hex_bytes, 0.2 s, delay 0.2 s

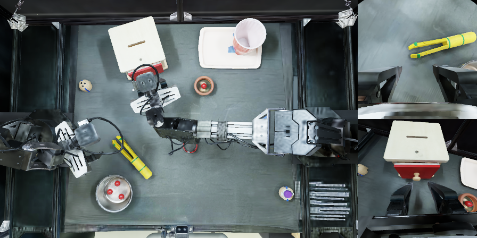R -101 782 185, -22 62 75, 94 -5 32, 41. L -260 722 -26, 39 92 9, 47 -11 -88, 47. Camera 849, -1 100 8, 100 1 0

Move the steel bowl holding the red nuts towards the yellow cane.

77183572C8BE6FC6C95C072D89581781A7D063543A
